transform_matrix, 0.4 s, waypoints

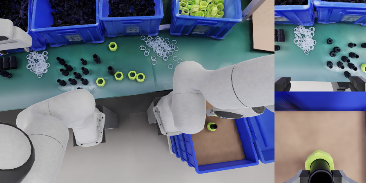R -57 -519 -8, 0 0 -100, 0 -100 0, 29. L 279 424 303, 0 0 -100, 2 -100 0, 78. Camera -81 -36 865, 22 -3 -97, -12 -99 0
right matrix: 1.000 -0.003 0.000 -0.057 -0.003 -1.000 -0.001 -0.519 0.000 0.001 -1.000 -0.008; gripper: 0.029
left matrix: 1.000 0.024 -0.002 0.279 0.024 -1.000 0.003 0.424 -0.002 -0.004 -1.000 0.303; gripper: 0.078

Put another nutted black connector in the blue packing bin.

right matrix: 1.000 0.000 0.002 -0.056 0.000 -1.000 -0.001 -0.521 0.002 0.001 -1.000 -0.044; gripper: 0.018
left matrix: 1.000 0.023 -0.003 0.280 0.023 -1.000 0.004 0.425 -0.002 -0.004 -1.000 0.303
